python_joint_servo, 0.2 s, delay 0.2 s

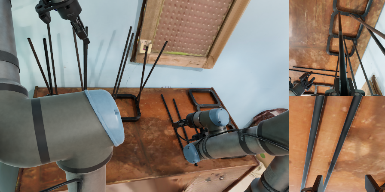R joints -73 -102 -143 9 89 181, 502 -297 74, 51 16 -84, -28 96 1, 66. L joints -78 -105 -56 -111 63 273, 618 187 474, 8 -42 -91, 98 18 0, 12. Camera -110 198 920, 67 -28 -69, -20 -96 20
right.servo_j([-1.276, -1.776, -2.496, 0.148, 1.561, 3.152])
right.gripper.move(0.066)
left.servo_j([-1.355, -1.841, -0.969, -1.933, 1.108, 4.756])
left.gripper.move(0.012)

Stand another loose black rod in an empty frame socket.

right.servo_j([-1.278, -1.742, -2.495, 0.039, 1.551, 3.147])
left.gripper.move(0.000)
